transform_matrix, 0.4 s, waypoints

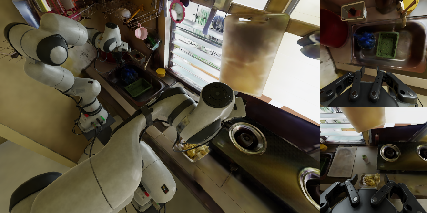R 349 -384 543, 48 0 -88, 0 -100 0, 89. L 373 493 379, 6 25 -97, 7 -97 -24, 45. Camera -60 -446 1089, 42 43 -80, 72 -70 0
right matrix: 0.877 0.001 0.480 0.349 0.001 -1.000 -0.001 -0.384 0.480 0.001 -0.877 0.543; gripper: 0.089
left matrix: 0.995 0.071 0.065 0.373 0.052 -0.967 0.250 0.493 0.080 -0.245 -0.966 0.379; gripper: 0.045

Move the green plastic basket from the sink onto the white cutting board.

left matrix: 0.999 -0.030 0.014 0.436 -0.033 -0.959 0.281 0.426 0.005 -0.282 -0.960 0.230
